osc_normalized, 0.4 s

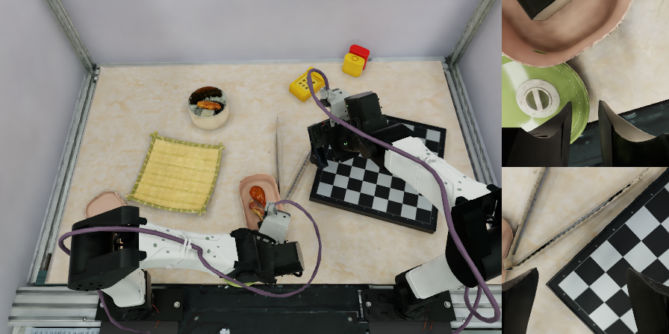R 344 -145 126, 54 39 -75, 47 -88 -11, 86. L 82 19 29, 42 -17 -89, -34 -94 2, 26. Camera -160 15 960, 48 3 -88, 1 -100 -4

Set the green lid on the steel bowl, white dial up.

[0.000, 0.000, 0.000, 0.000, 0.000, 0.000, -1.00, 0.007, -0.008, 0.023, -0.013, -0.014, -0.005, 1.00]
